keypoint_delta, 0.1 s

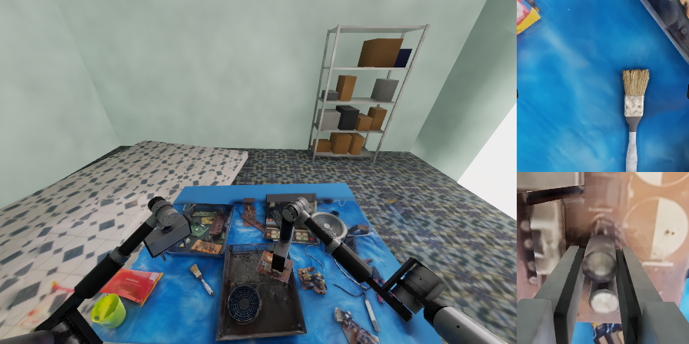R 95 720 419, -3 100 0, 37 1 93, 14. L -345 671 443, -10 99 10, 70 0 71, 81. Base. Camera 820, 0 53 85, 100 0 0

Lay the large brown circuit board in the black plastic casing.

R489504514509500511493500487 L500500500503500503497500497 B500500500
